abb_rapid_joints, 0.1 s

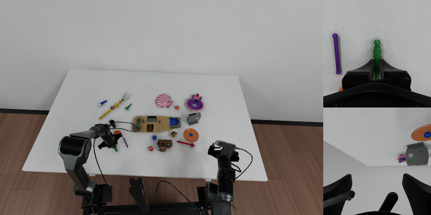R joints -15 33 -15 -1 22 2, 206 -358 177, 78 -25 -57, 28 96 -5, 85. L joints -11 103 -45 -8 35 -33, 276 248 15, 3 -7 -100, -55 83 -7, 9. Camera -156 -22 1053, 57 -2 -82, 1 -100 3
T_ROB_R: MoveAbsJ [-14.7,33.0,-14.7,-1.5,22.3,2.4], vmax, fine, tool0;
T_ROB_R: g_MoveTo 85.4;
T_ROB_L: MoveAbsJ [-10.9,102.7,-45.1,-8.3,35.2,-33.2], vmax, fine, tool0;
T_ROB_L: g_MoveTo 9.0;

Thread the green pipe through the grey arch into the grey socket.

T_ROB_R: MoveAbsJ [-3.2,31.2,-12.1,-4.5,11.5,3.7], vmax, fine, tool0;
T_ROB_R: g_MoveTo 43.6;
T_ROB_L: MoveAbsJ [-14.0,92.2,-43.2,-7.7,35.5,-27.4], vmax, fine, tool0;
T_ROB_L: g_MoveTo 2.3;
